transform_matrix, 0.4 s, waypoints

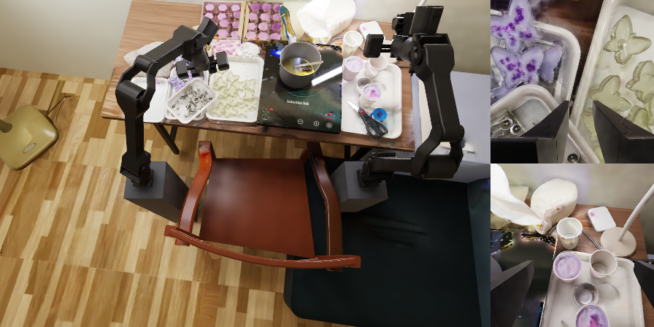R 352 -400 288, 76 -2 -65, -1 -100 1, 86. L 392 184 77, 20 -6 -98, 18 -98 10, 20. Camera -269 28 993, 32 1 -95, 0 -100 -1
right matrix: 0.652 -0.013 0.758 0.352 -0.002 -1.000 -0.015 -0.400 0.759 0.008 -0.652 0.288; gripper: 0.086
left matrix: 0.964 0.178 0.195 0.392 0.194 -0.979 -0.064 0.184 0.180 0.099 -0.979 0.077; gripper: 0.020

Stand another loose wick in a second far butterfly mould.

right matrix: 0.650 -0.014 0.760 0.352 -0.002 -1.000 -0.016 -0.400 0.760 0.009 -0.650 0.288
left matrix: 0.567 0.812 0.134 0.341 0.819 -0.539 -0.198 0.231 -0.088 0.222 -0.971 0.081; gripper: 0.019
